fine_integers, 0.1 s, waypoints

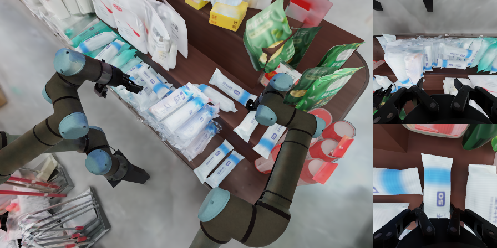R 734 -12 307, 0 0 -100, 12 -99 0, 67. L 377 454 525, 49 1 -87, -2 100 0, 88. Camera 236 -54 1188, 22 29 -93, 71 -71 -5
73364,-1205,30744,-31336,-1961,9,6715,37683,45356,52455,-280,26334,138,8759

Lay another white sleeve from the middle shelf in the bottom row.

72706,-1859,32345,-31347,-1942,69,2784,37684,45355,52455,-280,26334,138,8760
